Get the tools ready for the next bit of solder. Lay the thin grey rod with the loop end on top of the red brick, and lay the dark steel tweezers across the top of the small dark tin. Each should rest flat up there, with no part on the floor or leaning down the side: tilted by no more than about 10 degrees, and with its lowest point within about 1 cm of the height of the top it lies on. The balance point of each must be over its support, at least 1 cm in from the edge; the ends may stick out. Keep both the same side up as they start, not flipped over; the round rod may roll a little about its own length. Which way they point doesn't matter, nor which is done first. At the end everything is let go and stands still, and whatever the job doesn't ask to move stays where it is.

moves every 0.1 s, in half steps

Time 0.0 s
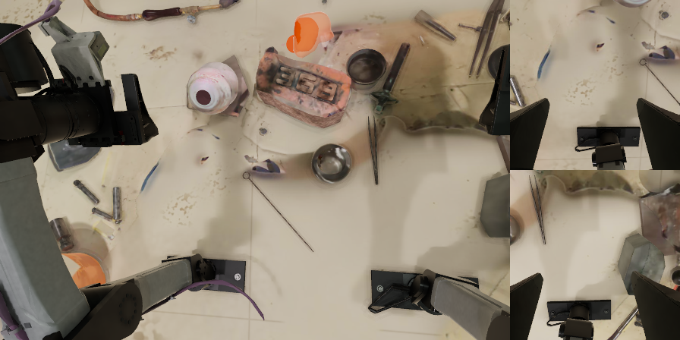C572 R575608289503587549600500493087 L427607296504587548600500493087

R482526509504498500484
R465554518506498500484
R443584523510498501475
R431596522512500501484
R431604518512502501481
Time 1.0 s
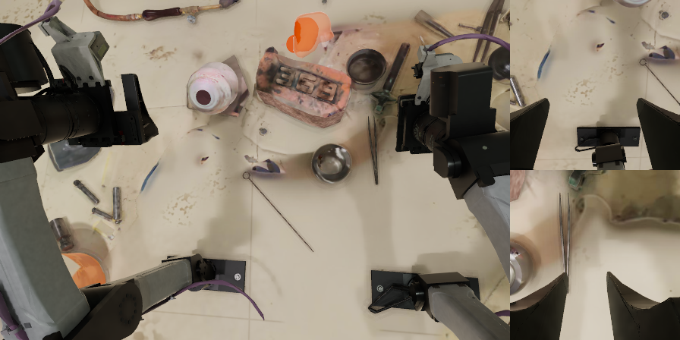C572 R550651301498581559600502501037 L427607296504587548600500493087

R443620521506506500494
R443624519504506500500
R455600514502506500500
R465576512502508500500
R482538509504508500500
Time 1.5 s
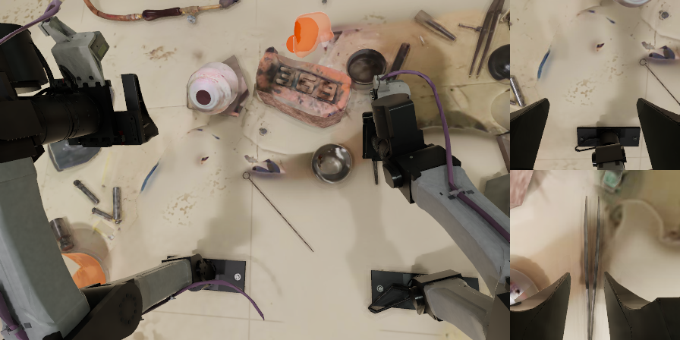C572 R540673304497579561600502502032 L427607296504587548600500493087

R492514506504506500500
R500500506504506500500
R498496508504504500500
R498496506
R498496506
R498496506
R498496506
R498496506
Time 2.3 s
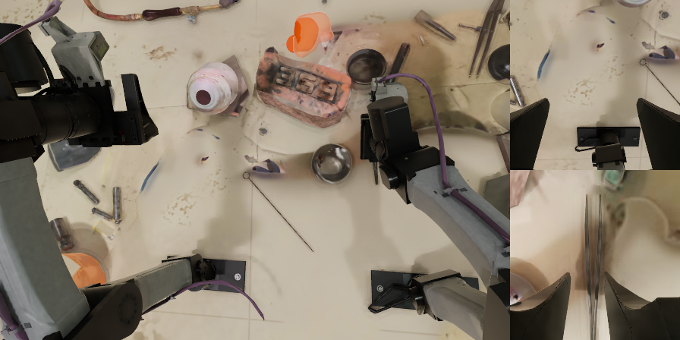C572 R540675304498579561600502500032 L427607296504587548600500493087

R496496506
R498496506
R498498504
R498498504
R498498504
R498498504
R498498504
hold
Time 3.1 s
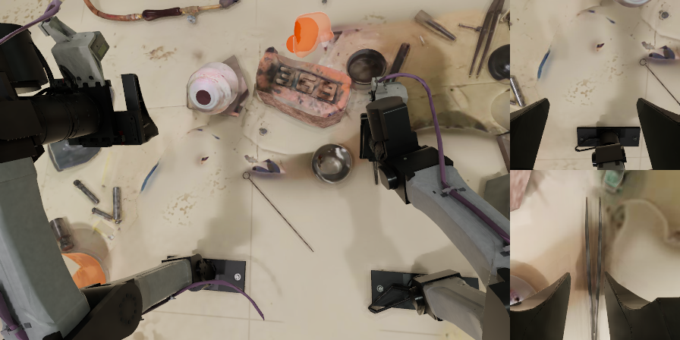C572 R539674305499579562600502500032 L427607296504587548600500493087

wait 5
R504510498498498498500
R506524496492496496500
R508532492490496497500
R507532490490498497500
R508526492492498496500
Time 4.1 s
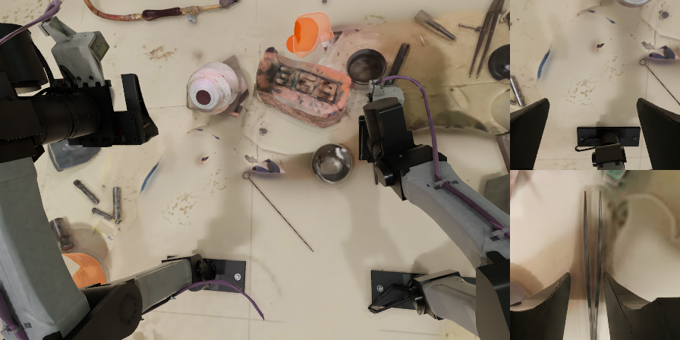C572 R540679304500581559600500500032 L427607296504587548600500493087

R507526490490498497500
R507530486488498497500
R509538484486498497500
R509538482486498497491
R509540480484498497491
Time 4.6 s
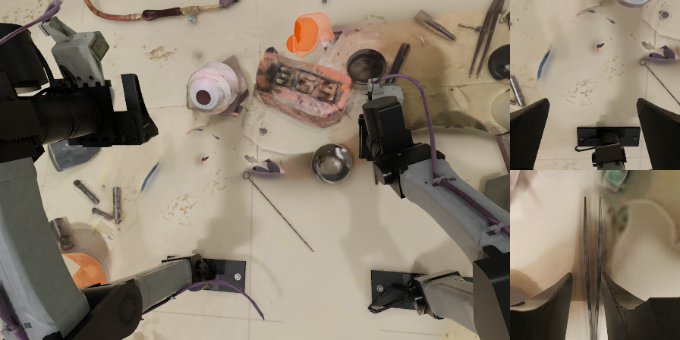C572 R540679306500580559600500500026 L427607296504587548600500493087

R509538476484496497472
R509536474484496497476
R509528474484496497486
R509524474486496499486
R507520476488496499486
R507516478490496499490
R495498488494496500490
R486482499500496502490
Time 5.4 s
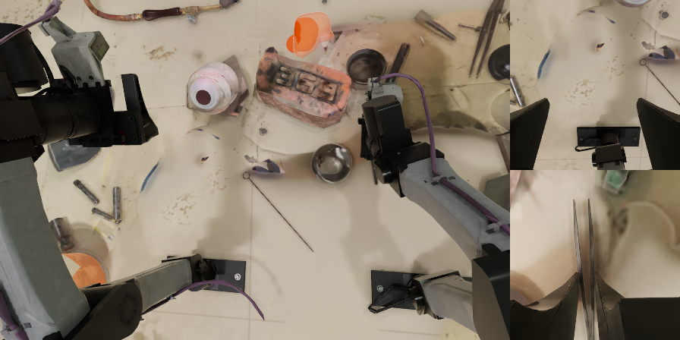C572 R539679306501581559600500500015 L427607296504587548600500493087

R478464509506496504490
R471448518512498505490
R482418549512506505490
R496386580510516505490
R508378622512522505490
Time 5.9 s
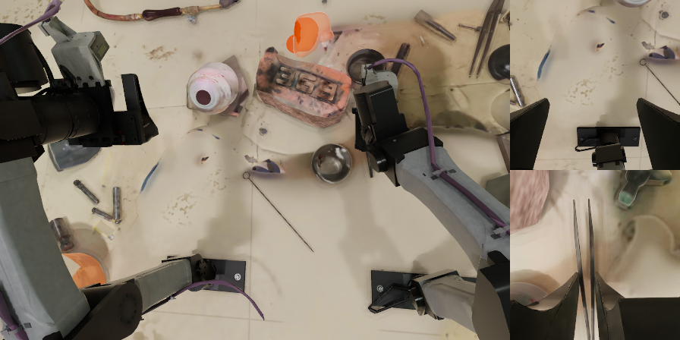C572 R535669312500580560600501499015 L427607296504587548600500493087

R515398637510526503490
R525432641504526502490
R527448641500526500490
R521468643502524502490
R519486641504522502490
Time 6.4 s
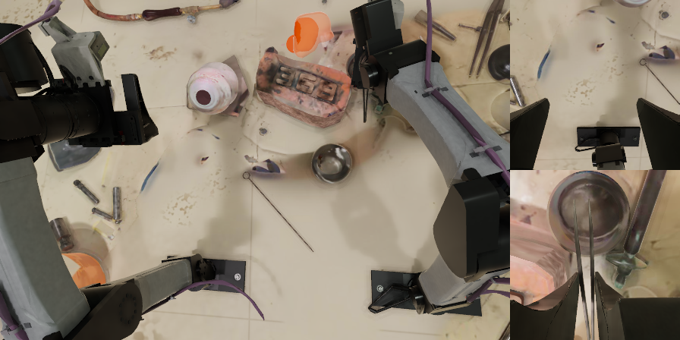C572 R537659341509580559599501484015 L427607296504587548600500493087

R516510609504516502490
R512524577502510500490
R512512541502508500490
R513494523504506500490
R515480515504504500490
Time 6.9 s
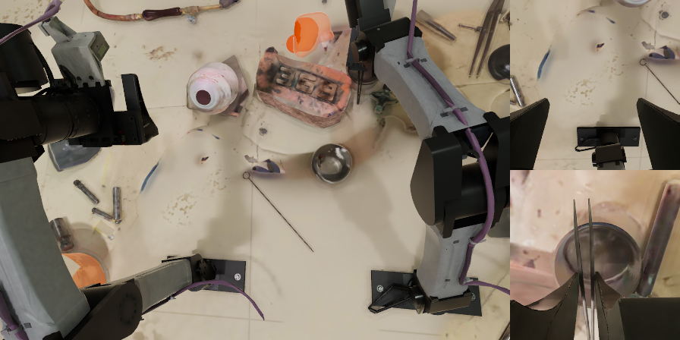C572 R537665352512581558598501480015 L427607296504587548600500493087

R515476513506504502490
R515478513506504502490
R514482509
R514482509
R514482509
R514482509
R514482509
R512482509
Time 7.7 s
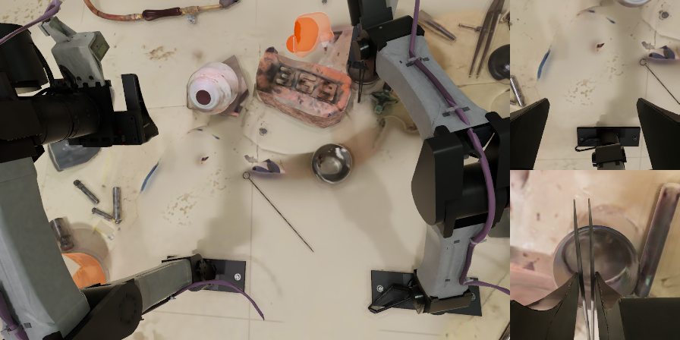C572 R538664352512581558598501478015 L427607296504587548600500493087

R508484510
R502484508
R500490504
R500492502
R500492500
R500492500
R500494500
R500494500
R500494500
R500494500
R500492500
R500492500
R500494500
R500494500
R500510508496500498490
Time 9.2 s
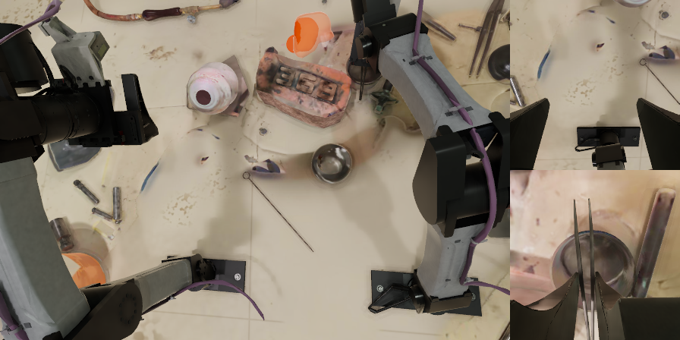C572 R538663353512580559597502478015 L427607296504587548600500493087

R501528516494500498490
R501536514492500498490
R504552500488500497490
R504552494486498497490
R502542494488498497490
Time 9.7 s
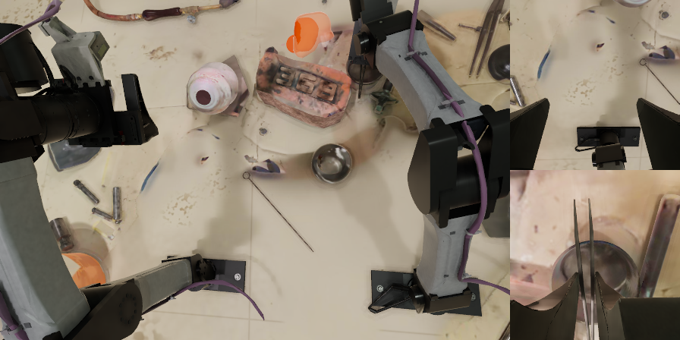C572 R538666355513581557597501477015 L427607296504587548600500493087

R502540494490498497490
R502540494490498497490
R502536494492498498517
R502534494492498498517
R502528492492498498514
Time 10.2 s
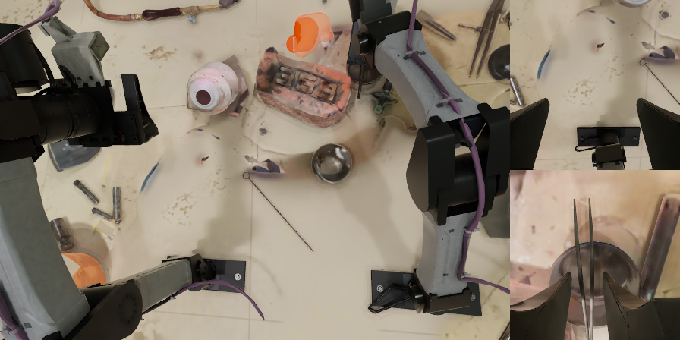C572 R539667356513581557597500477031 L427607296504587548600500493087

R500522494494498498500
R500460498506498502500
R498400500520498503500
R476378465518490503500
R456366428514480503500
R432408383506468502500
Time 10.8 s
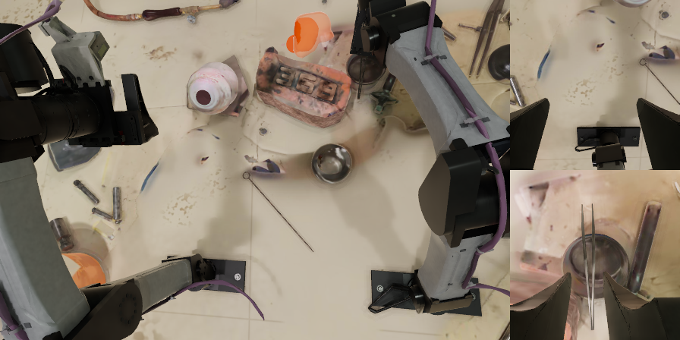C572 R537649352510575565598505479031 L427607296504587548600500493087

R406466355496458498500
R392516343490450497500
R394532345488448497500
R400532347490446497500
R402526347494446498500
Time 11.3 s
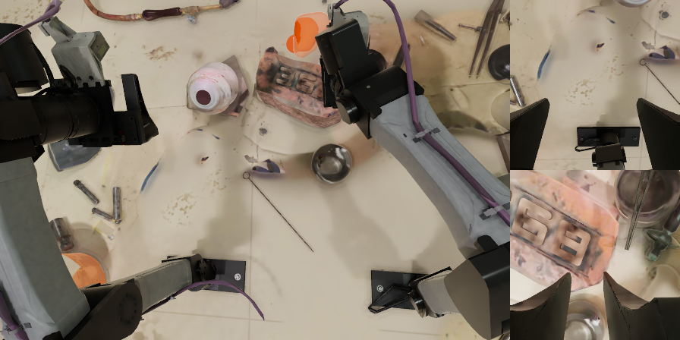C572 R518648323493576564600503508031 L427607296504587548600500493087

R400530347494446498500
R402536347494448498500
R404548349492450496500
R408558350492450496500
R409568356492452496500
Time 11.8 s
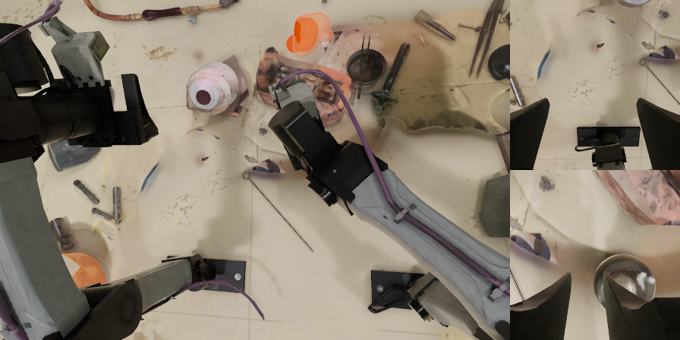C572 R496652295472576559592502540031 L427607296504587548600500493087

R411576358492454496500
R415590368492460494500
R422602378494464494500
R443606407493474490500
R468612428491482484500
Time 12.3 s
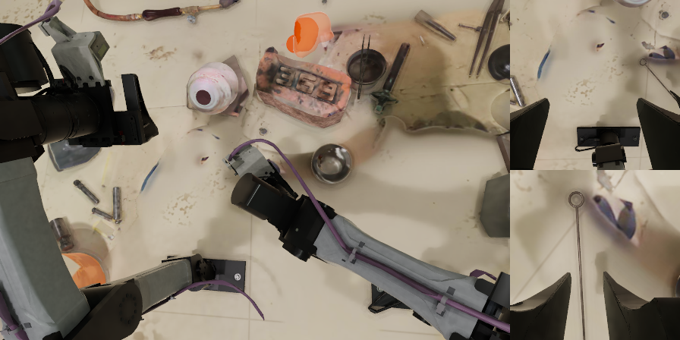C572 R476665274456575549577504563031 L427607296504587548600500493087

R496584456493492486500
R511554471493498488500
R519536481495500490500
R517534483495498490500
R517534481495498490500
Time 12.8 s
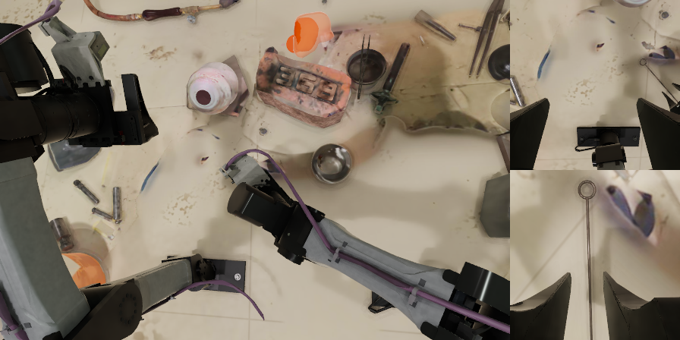C572 R474669272456576548577504564031 L427607296504587548600500493087

R517534481495498490500
R517534481495498490500
R517534481495498490500
R517534481495496490500
R513530483496496492500
R509520488498498494500
R505512490
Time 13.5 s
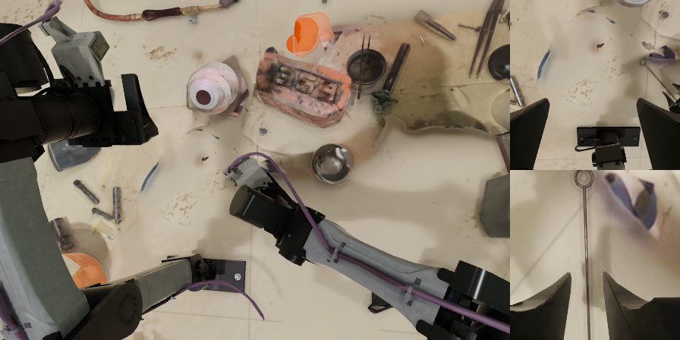C572 R475672271458578547577502564031 L427607296504587548600500493087

R506512492
R506512492
R506512492
R506512494
R506512494
R506512492
R506512492
R506512492
R506512494
R506512494
R506510494
R504510494
R504510494
R505522488496496494500
R505536484493494490500
R507542484493494488500
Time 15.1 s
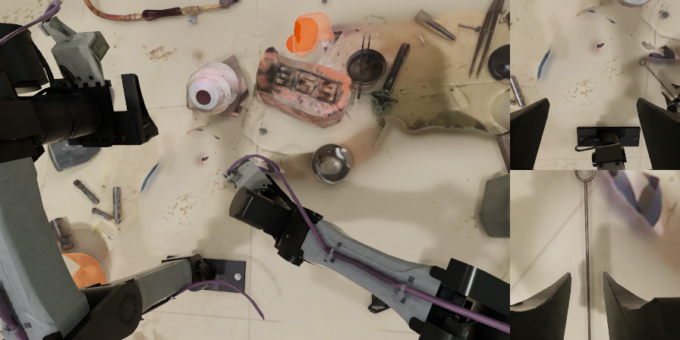C572 R476675270460579546576501565031 L427607296504587548600500493087

R509540486493496488500
R509532488495496490500
R507530490496496492500
R509532490496496492500
R511534489493498490500
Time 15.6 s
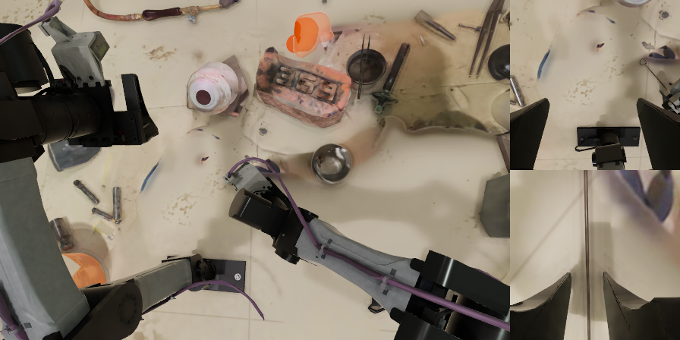C572 R476679269462581544576500565031 L427607296504587548600500493087

R515540487493498488500
R519548485491496484500
R519550485491496484492
R519552485491498484492
R521548485491498484472
R523544485491498484476
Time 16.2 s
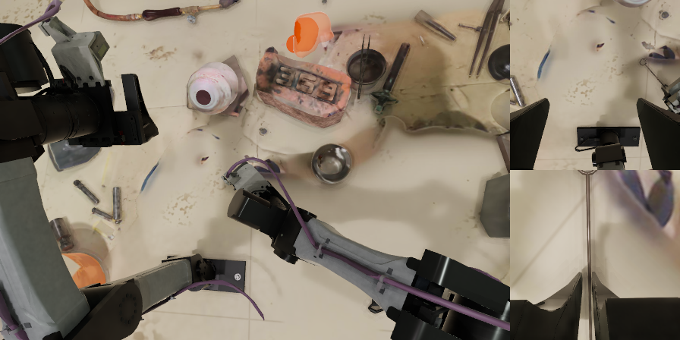C572 R475679270462581546576499565006 L427607296504587548600500493087

R523542483491496486491
R519538481489496489500
R519532481490496491500
R515524483492496492500
R507484488496496504498
R498446492503496514498
R517412523503486512498
R533382558503478510498
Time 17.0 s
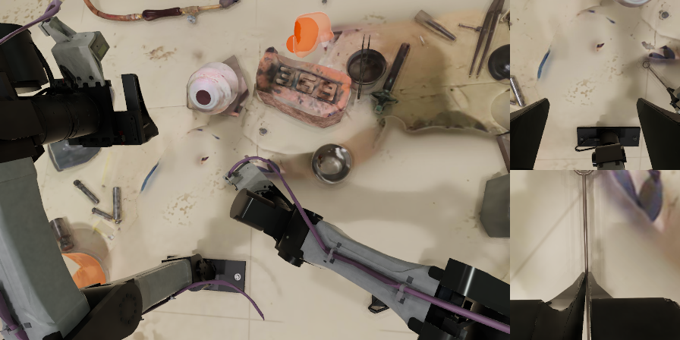C572 R479674270461581545575499566003 L427607296504587548600500493087

R549380598502472506498
R544376622506466508498
R546384626508460508498
R548392624508456508498
R551404628508456508498
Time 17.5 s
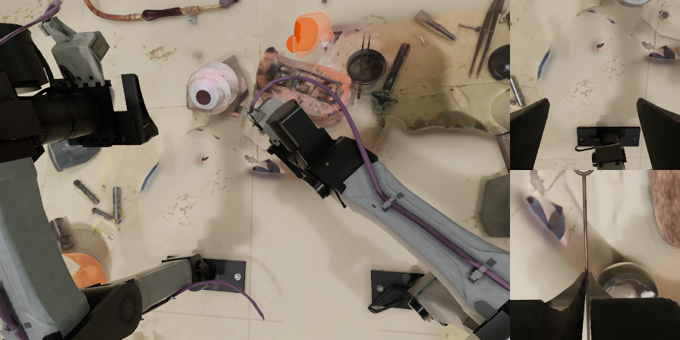C572 R495654296459581541570499572003 L427607296504587548600500493087

R553422629508456506498
R557448629506456504498
R559462633508458506498
R544486610510464507498
R528508585510468507498
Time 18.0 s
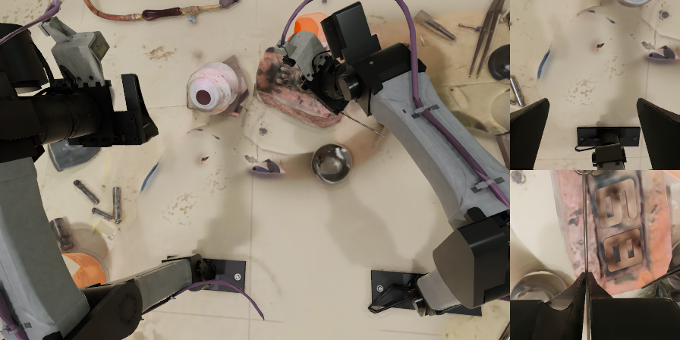C572 R511650323455582535559498580003 L427607296504587548600500493087

R506504542506474508498
R491490520506480508498
R487476511507486510498
R486472509507490510498
R486472509505490510498
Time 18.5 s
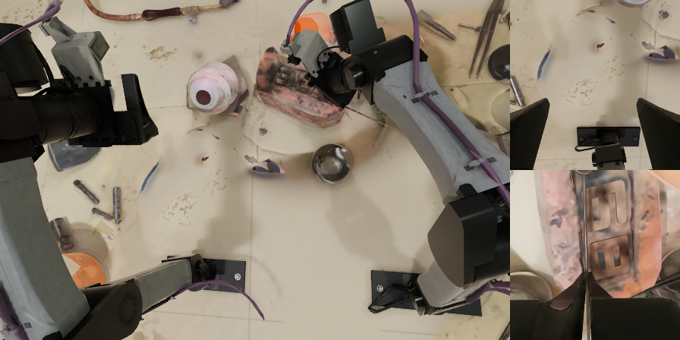C572 R512653326453582533554498584003 L427607296504587548600500493087

R486474509505492510498
R486474509504492508498
R488478507504492508498
R490478507504492508498
R490478507504494508498
R488478507504494508498
R488478507502494508498
R490478507502494508498
R490478507504494508498
R490480507502494508498
R490480505502494508498
R490480507502494508498
R488480505502494508498
R488480505502494508498
R490480507502494508498
R490480507502494508498
R490480507502494508498
R488480505502494508498
R488480505502494508498
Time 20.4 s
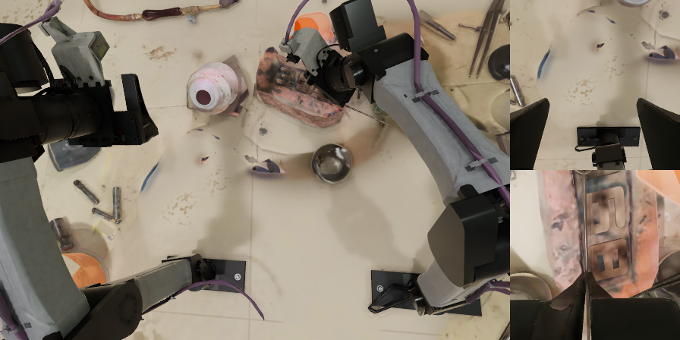C572 R511652326452581533553497585003 L427607296504587548600500493087

R490484505502494506498
R492486504502494506498
R492486504502494506498
R494486504502496506498
R494486504502496504498
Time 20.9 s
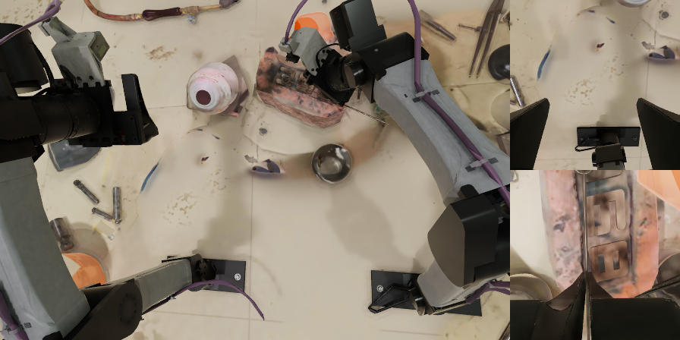C572 R511652326451581533552497585003 L427607296504587548600500493087

R494488504502496504498
R499504512498490504498
R505522520494484502498
R505526520492486502498
R503524514494490502498
R498512508498492502498
